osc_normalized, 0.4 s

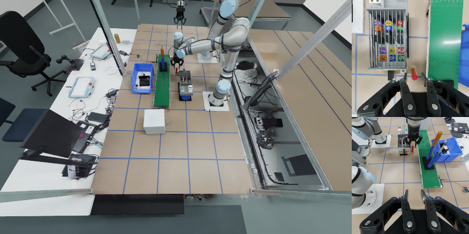R 395 -345 352, 2 47 -88, 100 -3 0, 40. L 415 64 163, -1 10 -99, 100 5 0, 45. Camera 461 1142 1032, -4 -49 -87, -100 0 5

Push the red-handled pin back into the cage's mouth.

[0.000, 0.000, 0.000, 0.000, 0.000, 0.000, 0.10, 0.000, 0.002, 0.003, 0.000, 0.000, 0.000, 0.88]
